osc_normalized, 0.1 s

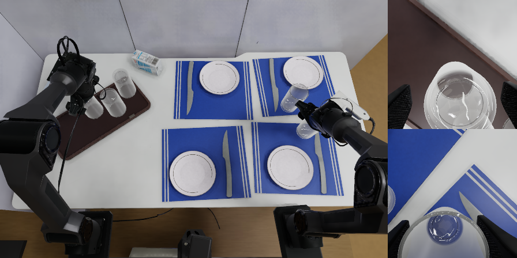R 312 -404 96, 32 -32 -89, -73 -69 -1, 62. L 404 354 106, 9 33 -94, 96 -28 0, 85. Camera -1 1 863, 36 -1 -93, -2 -100 0

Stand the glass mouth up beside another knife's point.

[0.002, 0.000, -0.007, 0.001, 0.003, -0.001, -0.87, 0.001, -0.002, -0.008, 0.000, 0.000, 0.000, 0.11]
